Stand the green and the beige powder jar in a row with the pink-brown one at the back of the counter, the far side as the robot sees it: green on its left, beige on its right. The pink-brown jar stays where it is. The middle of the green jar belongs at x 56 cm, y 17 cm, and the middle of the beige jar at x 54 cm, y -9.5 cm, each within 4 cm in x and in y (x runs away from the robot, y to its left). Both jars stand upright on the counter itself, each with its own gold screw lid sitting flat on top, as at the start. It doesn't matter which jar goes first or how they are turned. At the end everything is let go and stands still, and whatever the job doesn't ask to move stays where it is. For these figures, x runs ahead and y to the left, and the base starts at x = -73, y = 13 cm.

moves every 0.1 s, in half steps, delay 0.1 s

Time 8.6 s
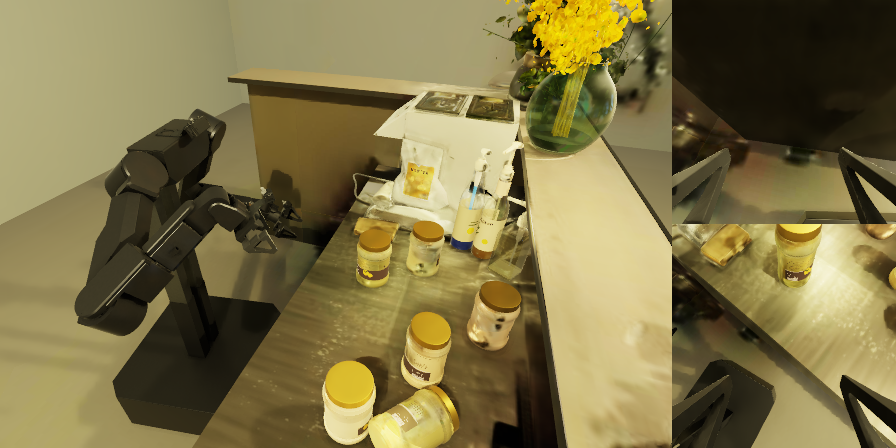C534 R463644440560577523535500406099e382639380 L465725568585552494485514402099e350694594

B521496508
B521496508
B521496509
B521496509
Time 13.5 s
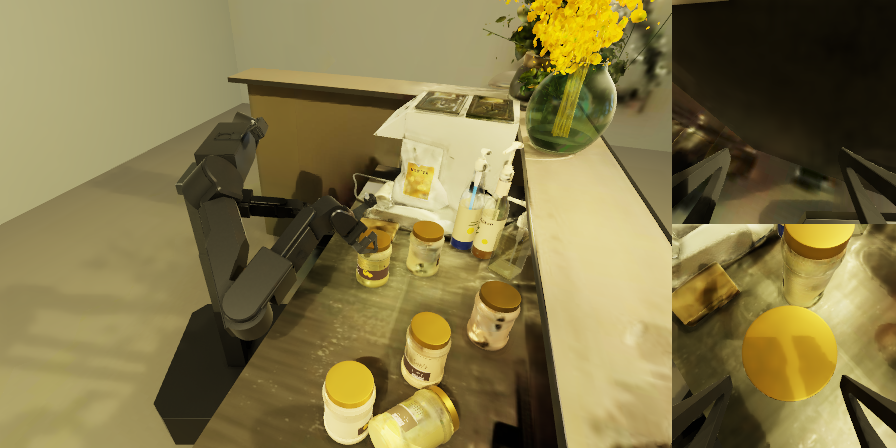C534 R526657455555578531550499413099e457640379 L500725575585552508501514401099e383694583

R526510514
R520508512
R518508508e516486504
R518506508e518482502
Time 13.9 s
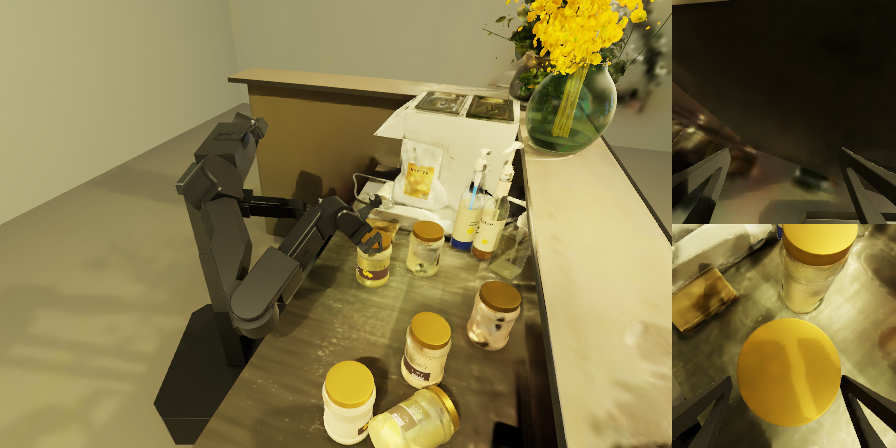C534 R530658458555577532550500413099e460641381 L500725575585552508501514401099e383694583

R516506504
R514508504
R516508506
R512504508
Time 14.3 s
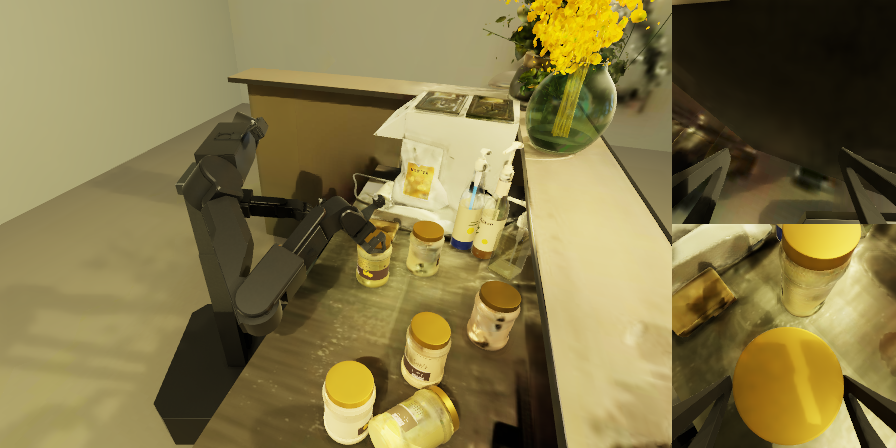C534 R532659459555578531550500413099e462639381 L500725575585552508501514401099e383694583

R508502504
R506502500
R506502502
R506502500
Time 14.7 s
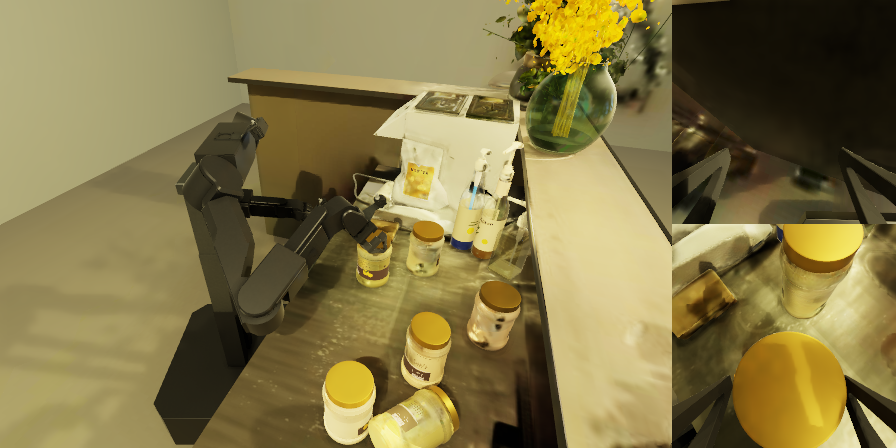C534 R532660459555578531550500413099e463640382 L500725575585552508501514401099e383694583

R504500502
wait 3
R502500502
R506500500
R504500500500500500470
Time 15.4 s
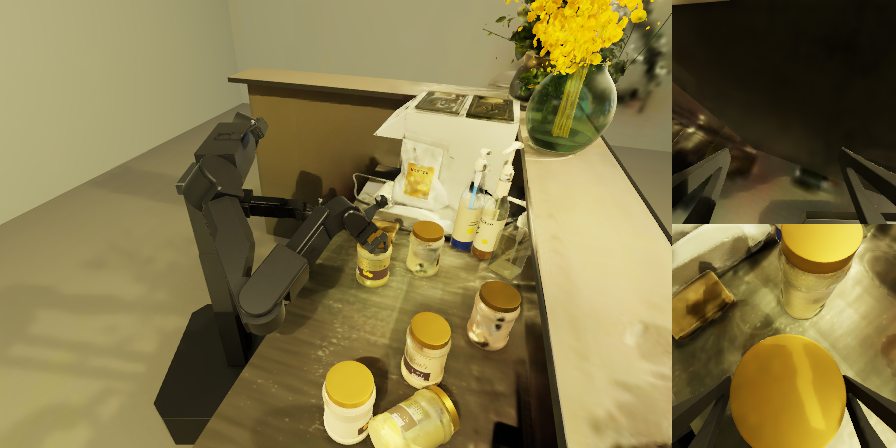C534 R533660459555578531549500413099e463640382 L500725575585552508501514401099e383694583

R502500500500500500470
R500500500500500500480
R500500500500500500480
R500500500500500500480
R502488500
R504476498
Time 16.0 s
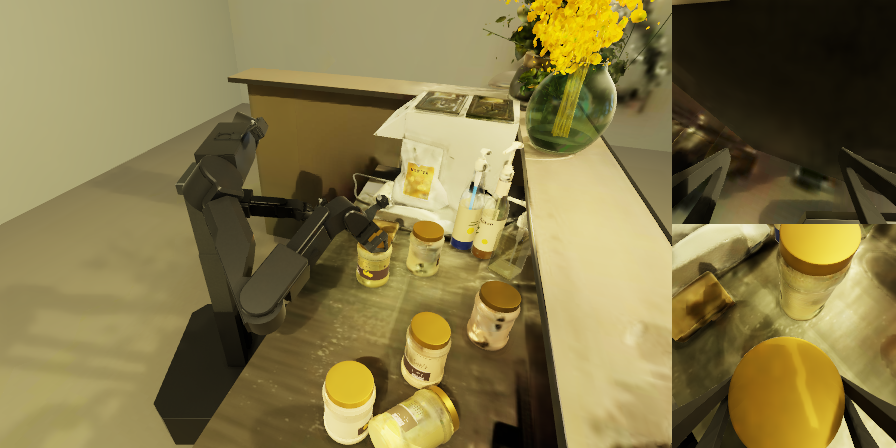C534 R534660459555578531549500413090e464639383 L500725575585552508501514401099e383694583

R510454498e512466498
R514438496e516456496
R518432490500502492490
R516444486500504494490
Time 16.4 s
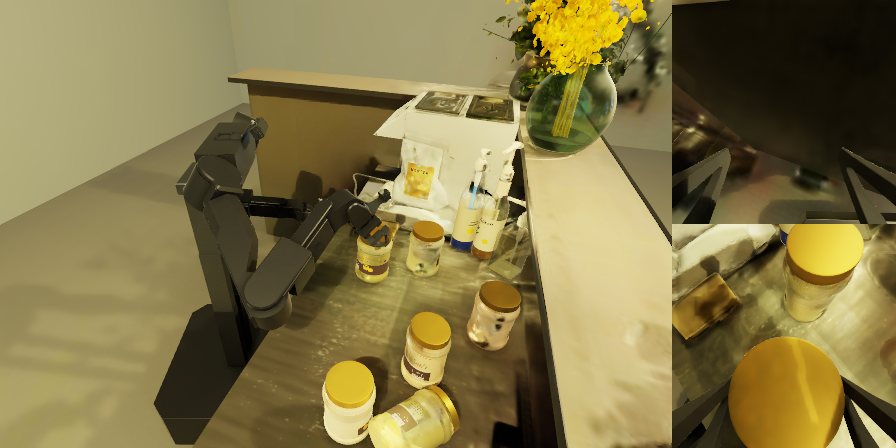C534 R535653460553579531551500414090e467636383 L500725574585552508501514401099e383694583

R508468490
R506472494502502492490e496480494
R504478496502502494490e494484494
R500480492
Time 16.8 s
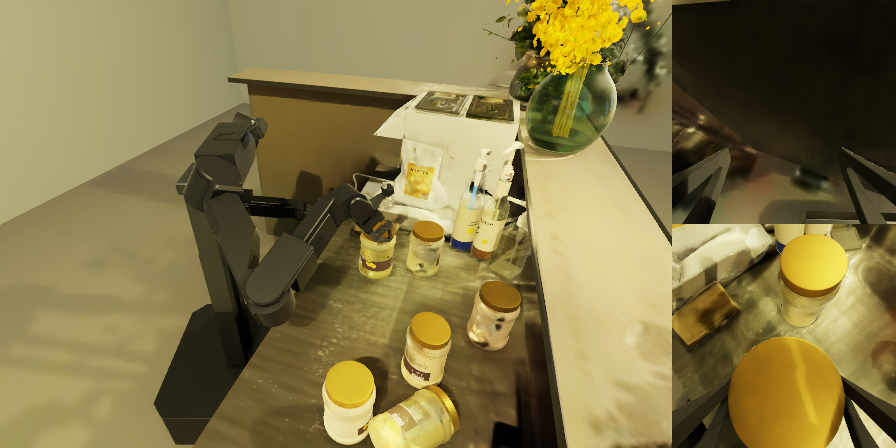C534 R536651460552579531550501414090e468633383 L500725575585552508501514401099e383694583

R500482490
R502482490
R502482490
R502484494
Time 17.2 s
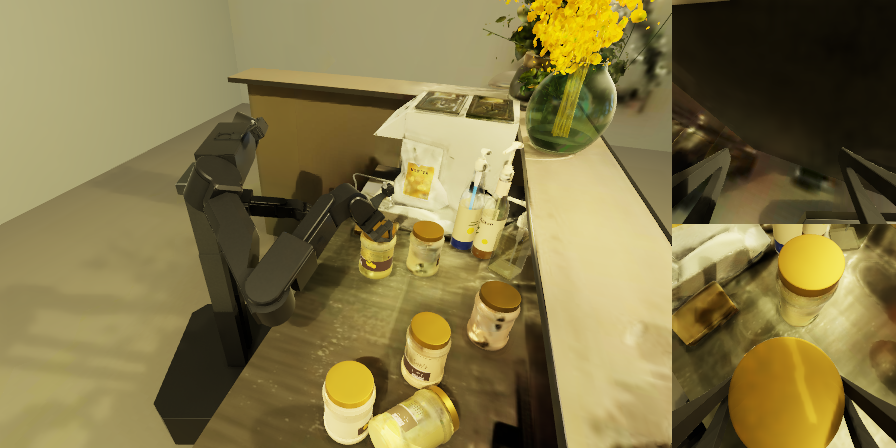C534 R536650459553579530549500413090e468632383 L500725575585552508501514401099e383694583

R500490500
R498496500
R498496502
hold
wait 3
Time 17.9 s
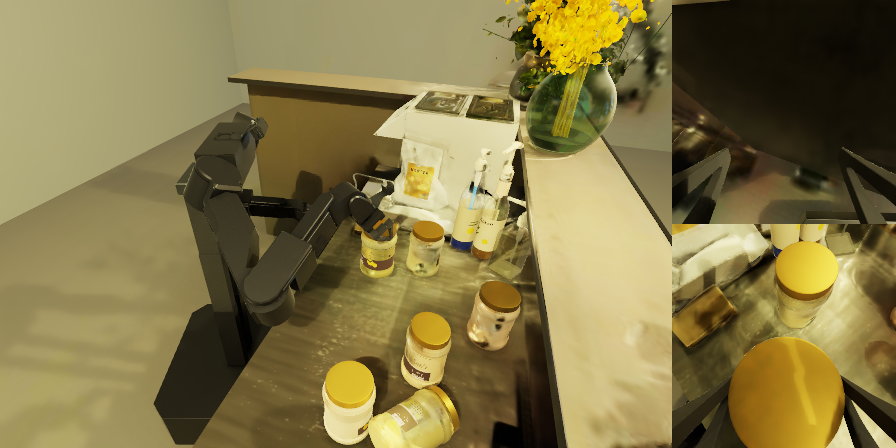C534 R536649458554578531549500413090e467632382 L500725575585552508501514401099e383694583

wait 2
R514500492500502500490
R526502482500506500490
R548504464500514500490
R564508452500518502490
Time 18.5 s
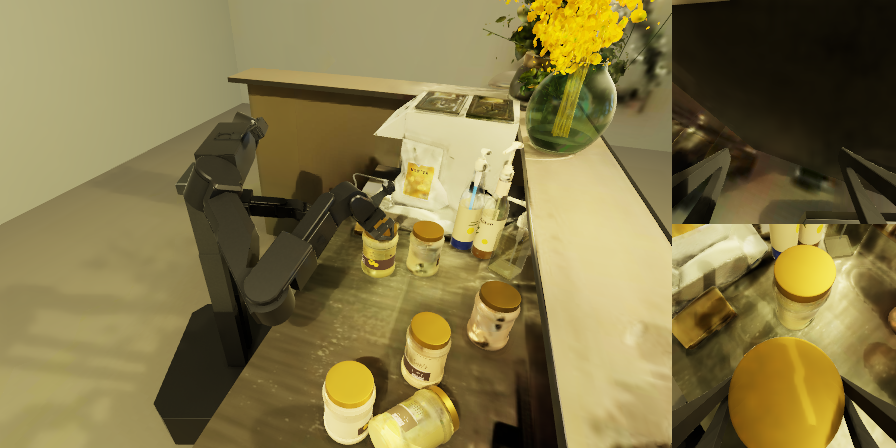C534 R539649456555578530547500412090e468631382 L500725575585552508501514401099e383694583

R572506448500520502490e512482504
R572508450500520502490e516480506
R564512454500516504490
R566520458500518504490
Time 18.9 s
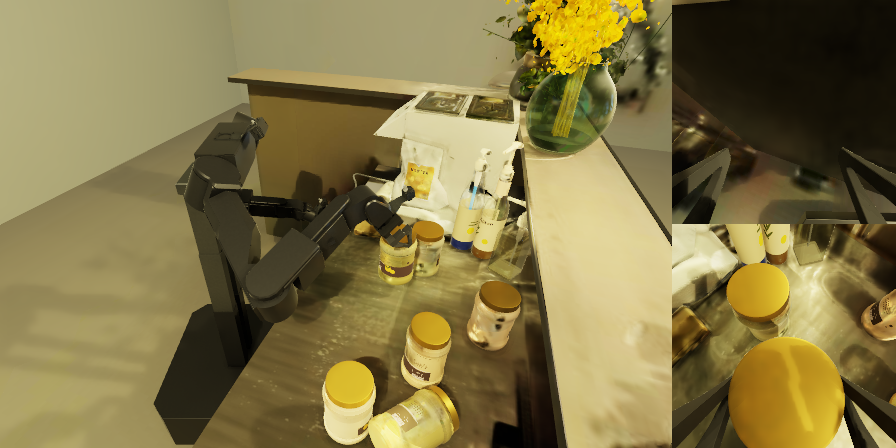C534 R551648447559577523537499407090e470629383 L500725575585552508501514401099e383694583

R574518464500518504490
R578514476500516502490
R552512488500512502490
R552514490500512504490
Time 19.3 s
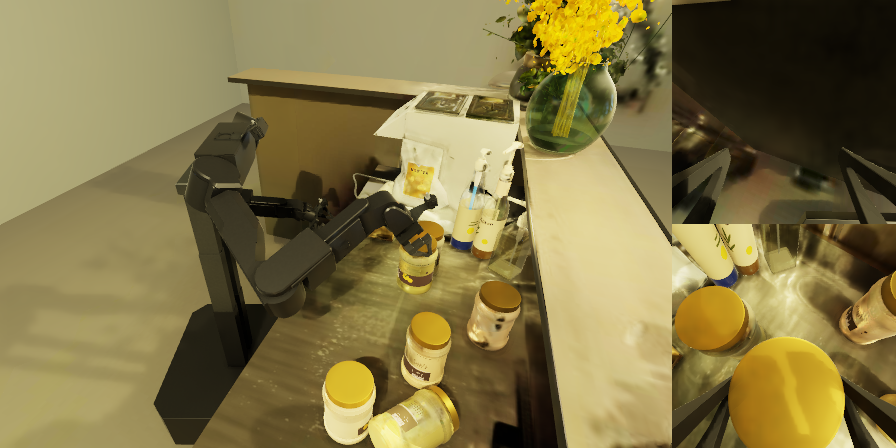C534 R563649440561577516526500403090e474629386 L500725575585552508501514401099e383694583

R566514494500514502490
R584512494500518502490
R554512500500510504490
R552514504500512504490
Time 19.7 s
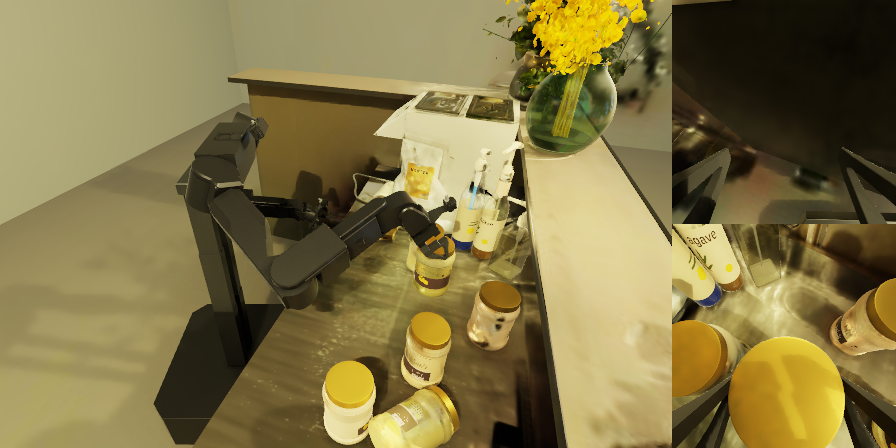C534 R575649439562577511518500402090e482628392 L500725575585552508501514401099e383694583

R566514508500514502490
R582512518500516502490
R552512518498510502490
R552514516498510502490
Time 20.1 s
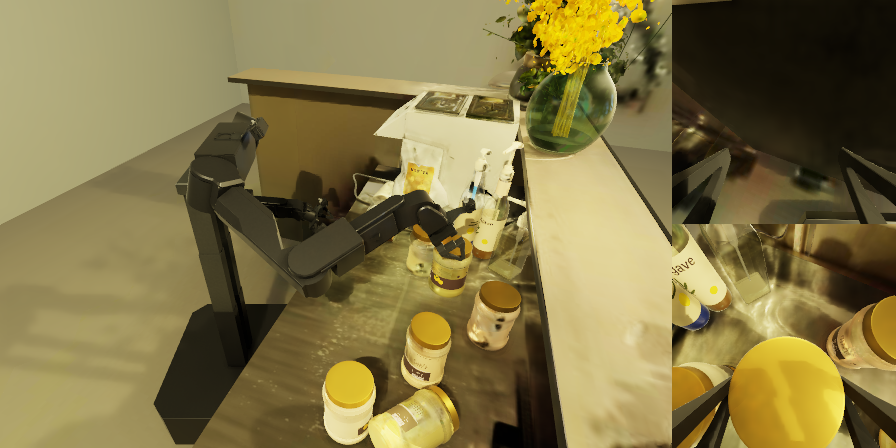C534 R586650441563577506509501400090e490627400 L500725575585552508501514401099e383694583

R564514514498514502490
R578510518500516502490
R576516522498514504490
R576522516498514504490
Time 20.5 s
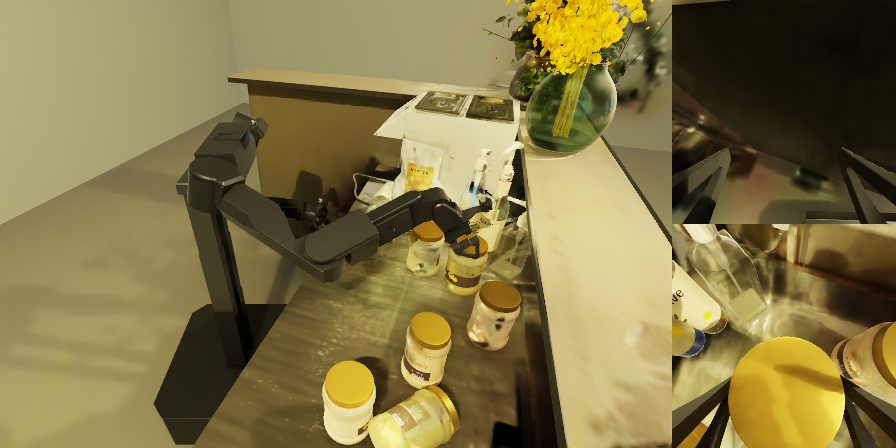C534 R599651443564577501500501400090e498626410 L500725575585552508501514401099e383694583

R552520506498510504490
R542528490496508504490
R546534482
R542534482498504504490
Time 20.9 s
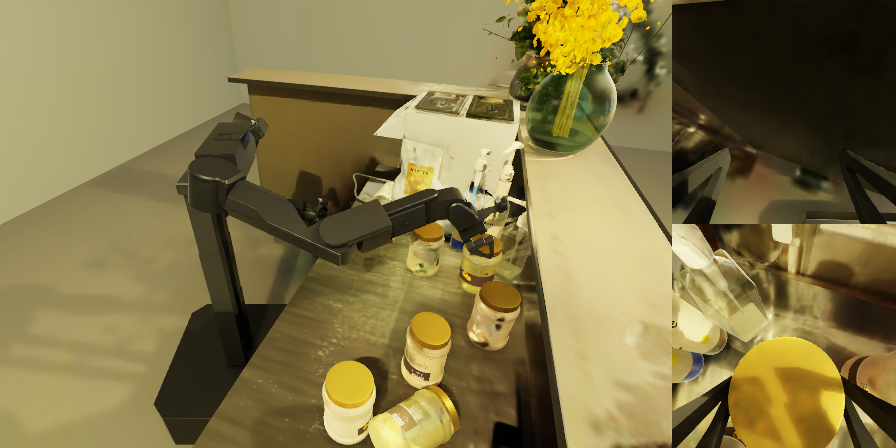C534 R609654443564577498496501400090e504623420 L500725575585552508501514401099e382694583

R530534490
R518530496
R510526502
R506516508498500502514
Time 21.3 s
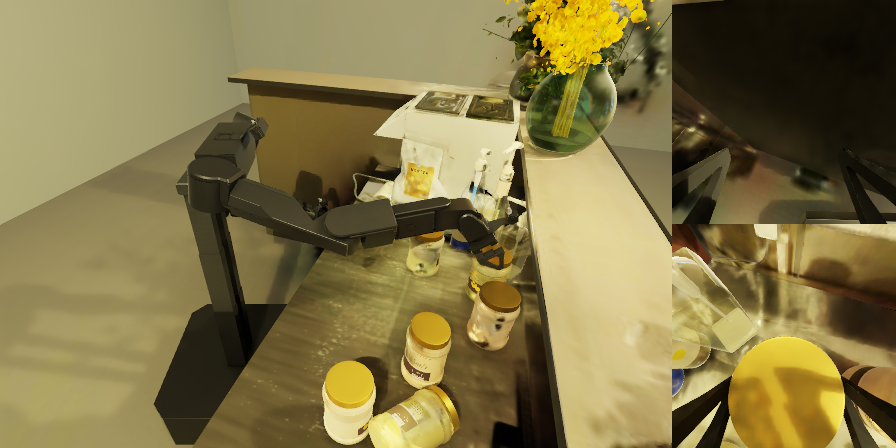C534 R613659440563577497494501400090e506622426 L500725575585552508501514401099e382694583

R502510514498498502511
R500510516498498502509
R498522514
R496530512498498506500
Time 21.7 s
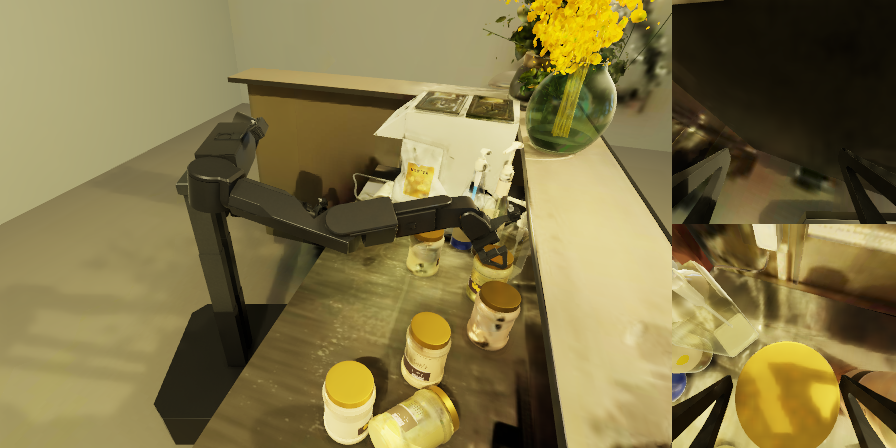C534 R614657440565576497495501400098e507621426 L500725575585552508501514401099e382694583

R494530512498498506500
R494520504498500506500
R494506494
R492490494
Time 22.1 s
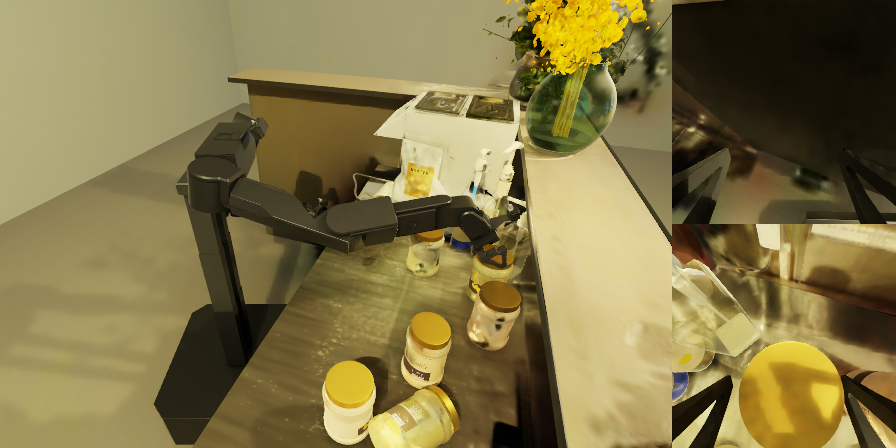C534 R614657441564577497495501400098e507621426 L500725575585552508501514401099e382694583

R490480496
R486468498
R484460496
R490468494498496496500
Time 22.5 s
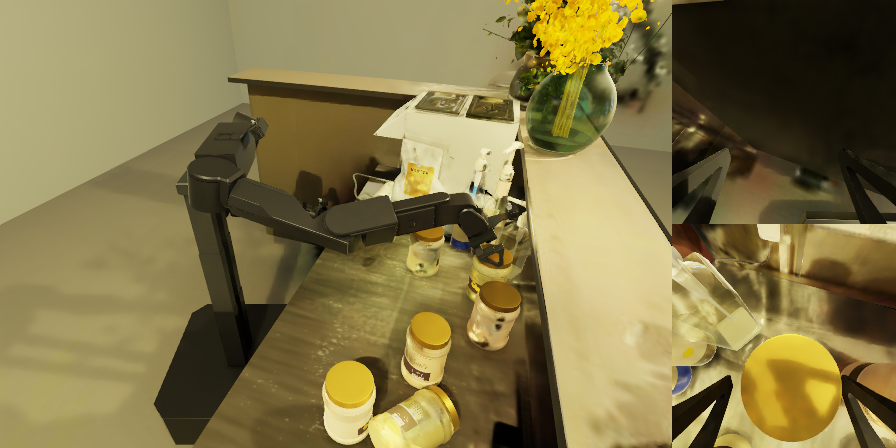C534 R611655441562578497494501400099e506621425 L500725575585552508501514401099e382694583

R496482496
R498492492
R498494488
R498494488
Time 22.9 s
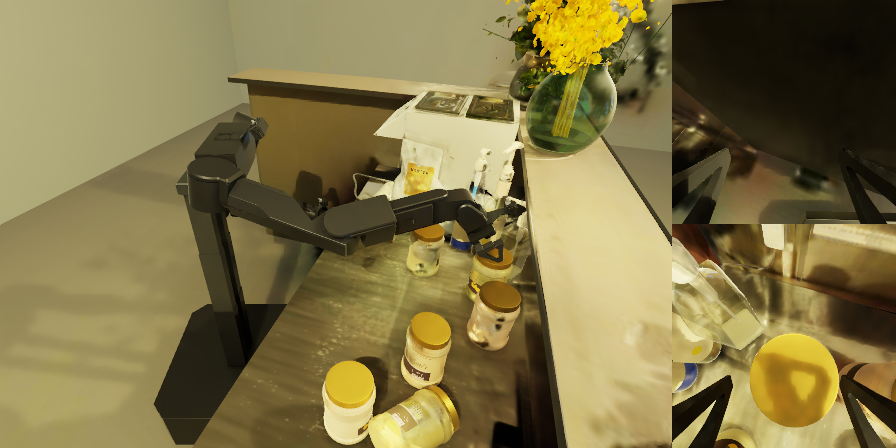C534 R611653442563578498496501400098e506620423 L500725575585552508501514401099e382694583

R498494488
R498494488
R500496492
hold
hold
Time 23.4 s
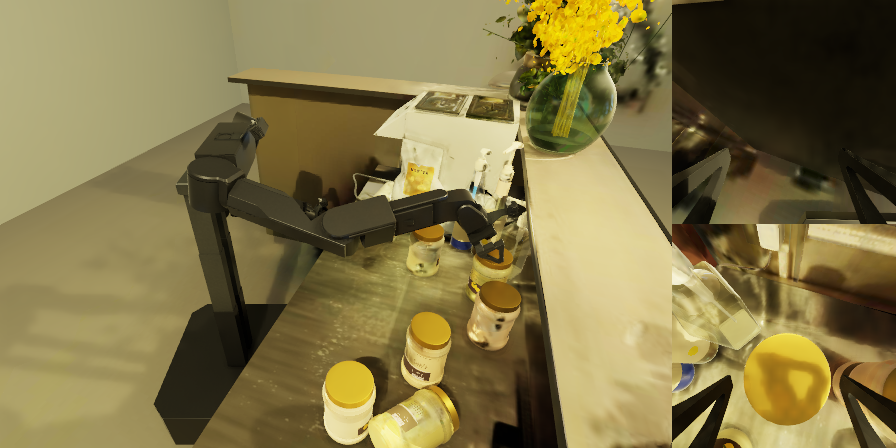C534 R611652440563577497495500400098e505620422 L500725575585552508501514401099e382694583

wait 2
R482490504
R464482508500498500500
R444478516498492496500
R432490522498490498500
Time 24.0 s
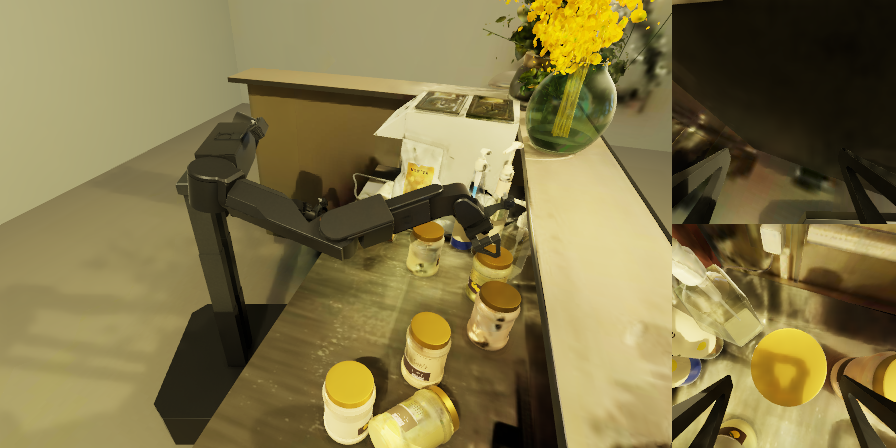C534 R605646441564577497495501400099e502620417 L500725575585552508501514401099e382694583

R430498530498488500500
R432500536500490500500
R430502540500490498500
R426510539498490500500
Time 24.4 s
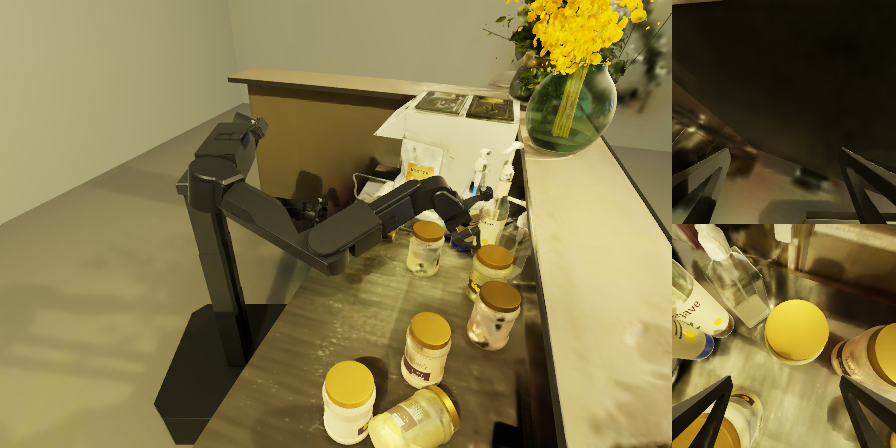C534 R592644446564577500500500400099e497623408 L500725575585552508501514401099e382694583

R450512526498492500500
R454506526500492498500
R440512526500494500500
R426514531500492500500
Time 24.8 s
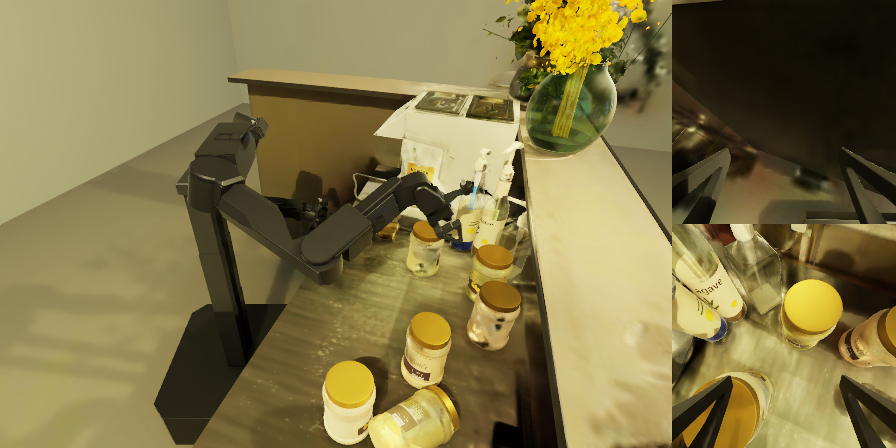C534 R581644451565576503504500400099e493625404 L500725575585552508501514401099e382694583

R450510524500494500500
R450508528498492500500e488494484
R440512526498494502500e486490482
R428504530496490500500
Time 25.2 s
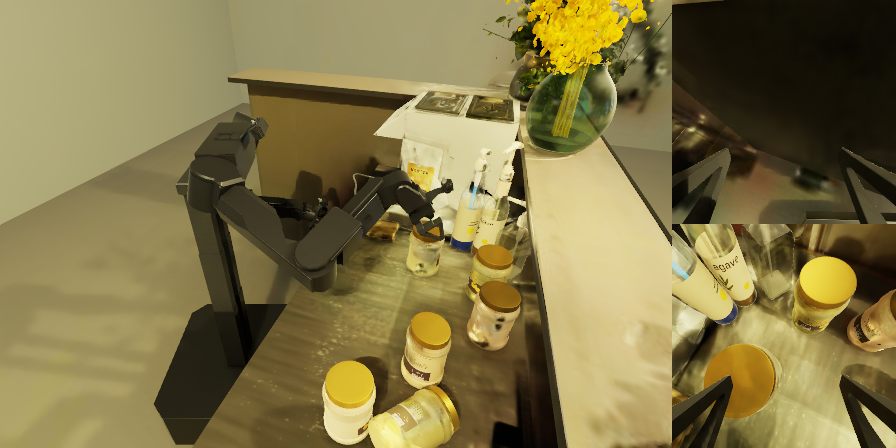C534 R570647456563577505507500400099e491626401 L500725575585552508501514401099e382694583

R454490524500492496500
R452494528500492496500
R440500526e492478488
R432504532498492500500e492472488
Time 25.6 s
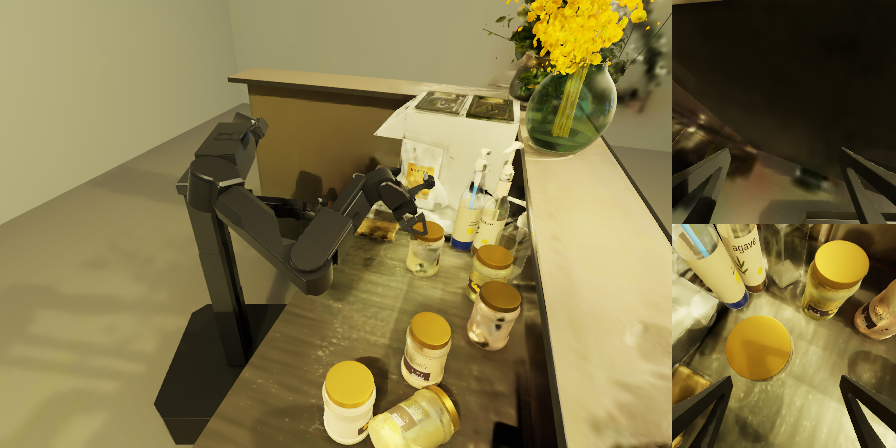C534 R560646461564577507509502400099e489625398 L500725575585552508501514401099e382694583

R452494524496490498500
R474502526500492498500
R486516526
R490522530500496500500e512490512
